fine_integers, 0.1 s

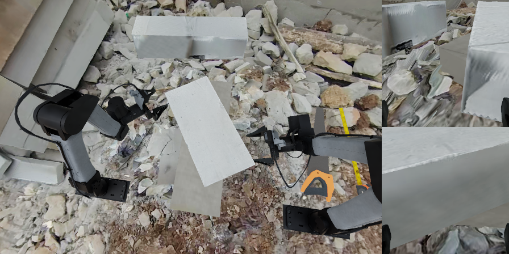R 229 -169 140, -16 94 -31, 99 16 -5, 98. L 402 241 142, 70 -69 -20, -70 -72 3, 97. Camera 52 -3 831, 32 11 -94, 14 -99 -7
22874,-16873,13973,-13174,-14898,-9052,9767,40156,24088,14181,19638,-7694,15878,9742

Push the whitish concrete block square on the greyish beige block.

22918,-16861,13989,-13156,-14919,-9087,9820,40156,24088,14181,19639,-7694,15878,9820
